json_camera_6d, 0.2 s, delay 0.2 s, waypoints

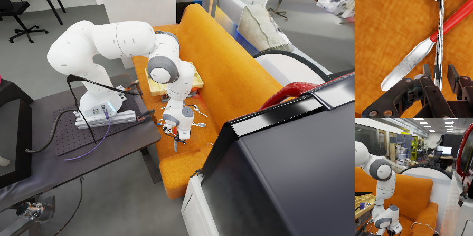R 20 153 1132, -11 53 84, 69 -56 45, 28. Camera 1038, 0 -58 -81
{"arm": {"position": [0.020, 0.153, 1.132], "rotation": [-0.714, -0.630, 0.304, 0.691, -0.564, 0.453], "gripper": 0.028}}

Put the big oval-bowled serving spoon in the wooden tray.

{"arm": {"position": [0.020, 0.159, 1.139], "rotation": [-0.724, -0.613, 0.317, 0.683, -0.575, 0.450], "gripper": 0.023}}
